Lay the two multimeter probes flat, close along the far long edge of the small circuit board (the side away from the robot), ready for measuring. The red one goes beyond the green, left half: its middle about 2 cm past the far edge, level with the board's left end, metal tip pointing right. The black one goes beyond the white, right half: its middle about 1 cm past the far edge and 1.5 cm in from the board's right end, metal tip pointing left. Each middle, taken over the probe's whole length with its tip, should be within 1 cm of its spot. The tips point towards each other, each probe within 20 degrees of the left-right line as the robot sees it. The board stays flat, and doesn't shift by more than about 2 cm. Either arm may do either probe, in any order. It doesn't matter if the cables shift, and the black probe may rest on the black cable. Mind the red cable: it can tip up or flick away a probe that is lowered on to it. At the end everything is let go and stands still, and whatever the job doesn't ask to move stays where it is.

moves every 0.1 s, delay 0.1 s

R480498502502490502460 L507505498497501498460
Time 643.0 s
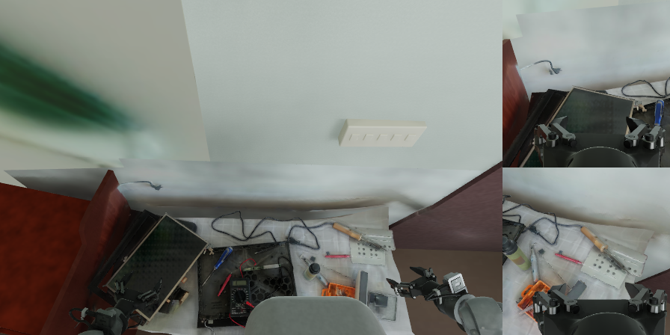C560 R617773312477582552593503538090e631682186 L425771316523559577596500472089e422729169

R460496505504480504460 L514510497494503495460
R444496507505472504460 L525515496491505493460e471494510
R435496508506468503471e521494537 L531519496489506493471e451482515
R430498510506468501483e523497546 L538523495486508495483
R430499511505469499492 L541525494485509497493
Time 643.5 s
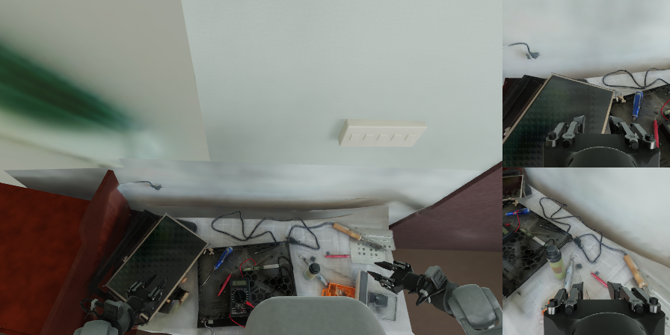C560 R593770315452575545569501572035e637681197 L436778315534567566593486466035e407724177

R427500513505470497500 L543525493485510500500
R426502516505471496500 L541525494486510502500e431465578
R426506519504472495500 L538522495488509505500e446474586
R428511522504473493500 L535520496489508507500
R433520525503475491500 L535519496489508508500
